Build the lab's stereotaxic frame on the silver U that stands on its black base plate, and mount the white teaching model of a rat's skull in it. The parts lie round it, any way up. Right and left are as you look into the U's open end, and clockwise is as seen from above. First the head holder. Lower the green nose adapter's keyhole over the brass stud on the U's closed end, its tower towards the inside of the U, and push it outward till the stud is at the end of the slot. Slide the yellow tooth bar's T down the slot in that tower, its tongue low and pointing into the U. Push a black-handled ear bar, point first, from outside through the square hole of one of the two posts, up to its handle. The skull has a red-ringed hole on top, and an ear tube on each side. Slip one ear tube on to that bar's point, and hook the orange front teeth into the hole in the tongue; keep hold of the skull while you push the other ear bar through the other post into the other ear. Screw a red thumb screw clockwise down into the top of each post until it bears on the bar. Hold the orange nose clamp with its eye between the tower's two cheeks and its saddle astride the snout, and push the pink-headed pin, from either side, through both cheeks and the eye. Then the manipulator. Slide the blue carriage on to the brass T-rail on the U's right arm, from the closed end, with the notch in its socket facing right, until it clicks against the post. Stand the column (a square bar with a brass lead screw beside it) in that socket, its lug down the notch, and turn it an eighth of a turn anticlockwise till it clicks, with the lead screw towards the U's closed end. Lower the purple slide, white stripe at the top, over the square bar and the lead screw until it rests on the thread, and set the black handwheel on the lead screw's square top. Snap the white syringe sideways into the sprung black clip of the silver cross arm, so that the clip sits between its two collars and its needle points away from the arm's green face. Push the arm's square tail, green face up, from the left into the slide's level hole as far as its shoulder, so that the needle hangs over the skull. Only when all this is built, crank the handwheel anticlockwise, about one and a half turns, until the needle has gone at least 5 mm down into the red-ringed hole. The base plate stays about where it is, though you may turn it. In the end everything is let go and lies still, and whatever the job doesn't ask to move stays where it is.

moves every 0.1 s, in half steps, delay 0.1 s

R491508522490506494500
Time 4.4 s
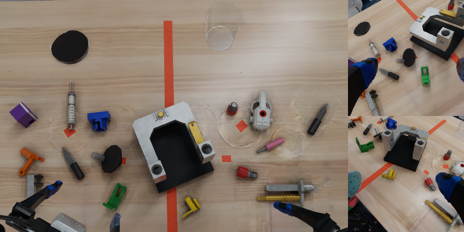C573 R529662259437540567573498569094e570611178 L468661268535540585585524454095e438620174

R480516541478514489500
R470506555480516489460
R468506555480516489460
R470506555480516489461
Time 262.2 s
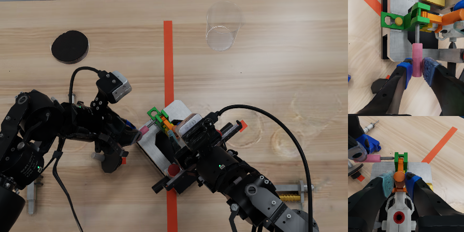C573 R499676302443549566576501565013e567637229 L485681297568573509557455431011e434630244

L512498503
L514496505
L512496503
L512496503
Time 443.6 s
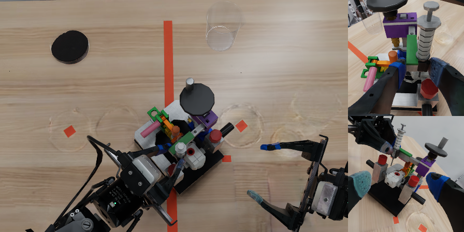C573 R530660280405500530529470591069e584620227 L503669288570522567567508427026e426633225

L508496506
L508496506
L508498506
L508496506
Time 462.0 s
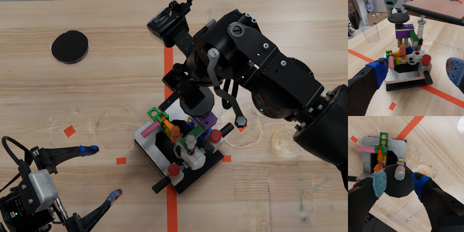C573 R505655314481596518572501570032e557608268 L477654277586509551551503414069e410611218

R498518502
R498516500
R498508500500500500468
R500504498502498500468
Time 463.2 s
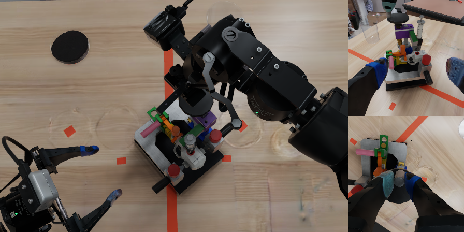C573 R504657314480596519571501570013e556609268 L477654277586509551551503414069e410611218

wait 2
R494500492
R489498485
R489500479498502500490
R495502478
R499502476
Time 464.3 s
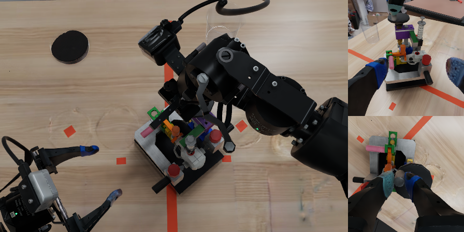C573 R502657308480596519572501569013e558610266 L477654277586509551551503414069e410611218

R517498481
R521498485
R525498489
R526498497
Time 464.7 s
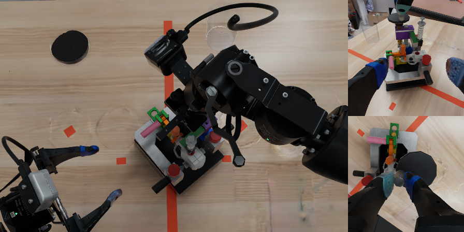C573 R505657305480596519572501570013e561611265 L477654277586509551551503414069e410611218

R526498501
R526496507
R525496513
R523496519
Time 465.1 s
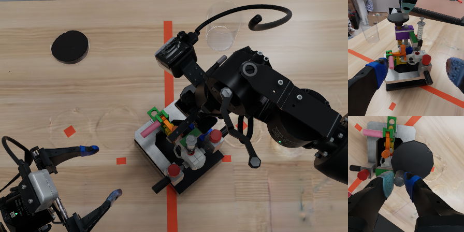C573 R508657304479596518571502570013e564610263 L477654277586509551551503414069e410611218

R525496523
R519498525
R513498527502502500490
R503496528
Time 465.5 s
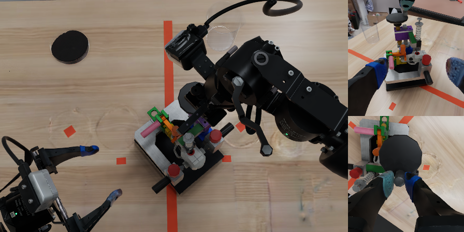C573 R512657307481597517571502570013e565610263 L477654277586509551551503414069e410611218

R499498526
R491498522
R487498519
R485498517
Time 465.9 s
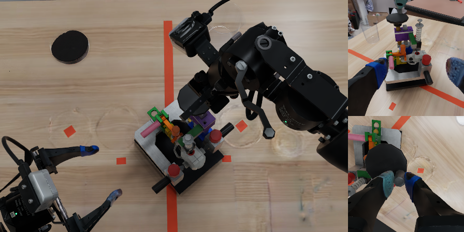C573 R513657312480596519572501569013e563609264 L477654277586509551551503414069e410611218

R483498515502498498490
R479498513
R476498509
R476500503
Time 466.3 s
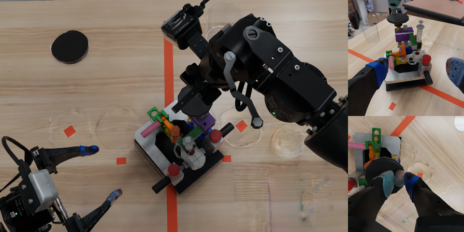C573 R510657315480596519572501569013e559609266 L477654277586509551551503414069e410611218

R478500499498500498490
R476500491
R479500487
R481500481
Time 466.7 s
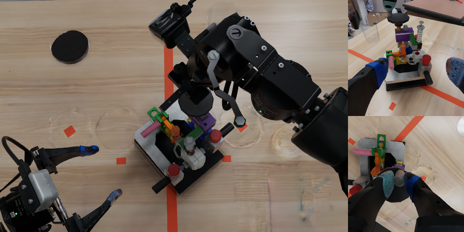C573 R506657315481596519572501569013e556609267 L477654277586509551551503414069e410611218

R481500479
R487502475
R495502476
R501500476
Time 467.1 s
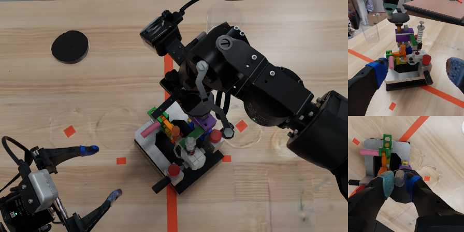C573 R503657312481596519572500569013e556609267 L477654277586509551551503414069e410611218

R507500478
R507500486
R509500488
R511498486
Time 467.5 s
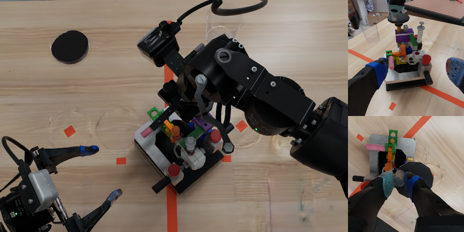C573 R502657308481596519571501570013e557610267 L477654277586509551551503414069e410611218

R511498486
R513498489498502500490
R514498491
R514498491
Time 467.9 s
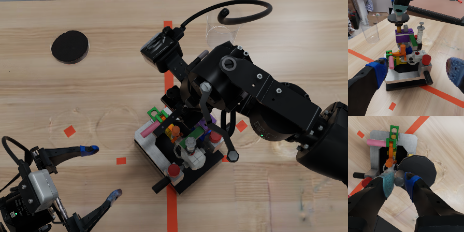C573 R504657306481596519572501570013e559610266 L477654277586509551551503414069e410611218

R510498494
R508498496
R506498498
R506498500
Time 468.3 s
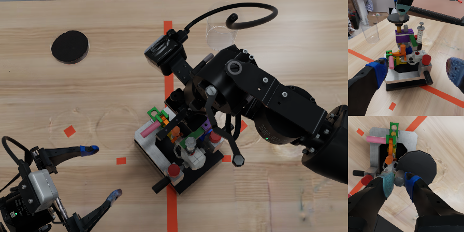C573 R505657305480596519572501570013e561610265 L477654277586509551551503414069e410611218

R506498500
R504498498
hold
hold
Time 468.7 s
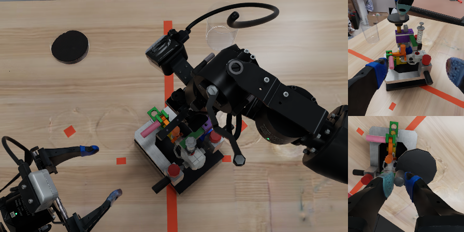C573 R505657305481596518572501569013e561610265 L477654277586509551551503414069e410611218

hold
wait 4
R498500500500500502518
R496498500500500502518
R496498502502500502514
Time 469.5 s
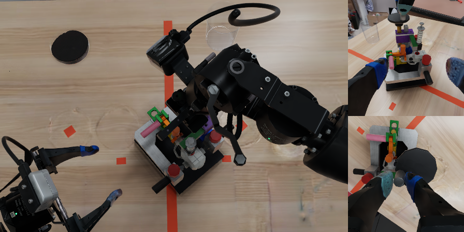C573 R505657304481597518572502569022e561610265 L477654277586509551551503414069e410611218

R496498502
R500482500
R504464498
R504452498
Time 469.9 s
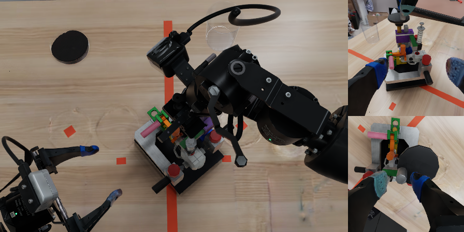C573 R506656303481597516572502569030e562610265 L477654277586509551551503414069e410611218

R504450500
R504454498
R506454498
R504452498
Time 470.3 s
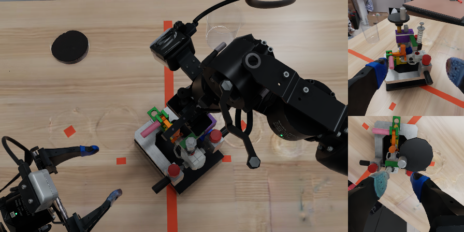C573 R507647302481597516572502569030e563606265 L477654277586509551551503414069e410611218

R506452498e512464505
R502468502e508472502
R502488506
hold
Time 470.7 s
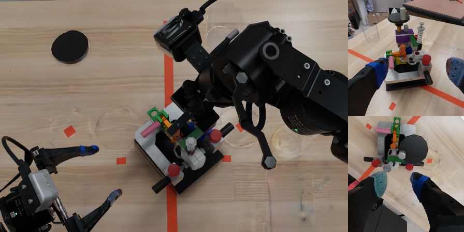C573 R509640301480596517572502569030e565601266 L477654277586509551551503414069e410611218

hold
hold
hold
hold
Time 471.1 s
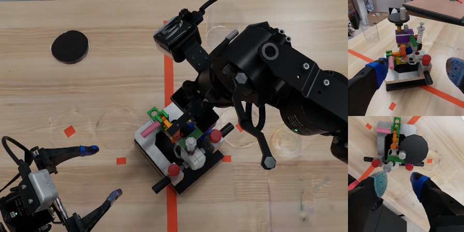C573 R508640301480596518572502569030e565601266 L477654277586509551551503414069e410611218

hold
hold
hold
hold
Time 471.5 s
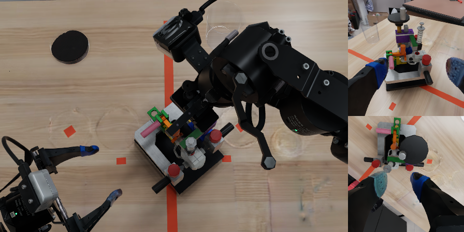C573 R508640301480596518572502569030e565601266 L477654277586509551551503414069e410611218

hold
hold
hold
hold
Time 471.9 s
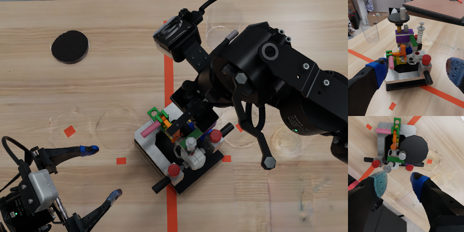C573 R508640301480596518572502569030e565601266 L477654277586509551551503414069e410611218

hold
hold
hold
hold
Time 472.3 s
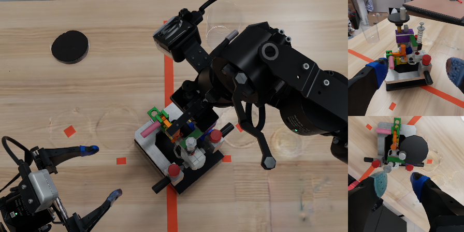C573 R508640301480596518572502569030e565601266 L477654277586509551551503414069e410611218

done
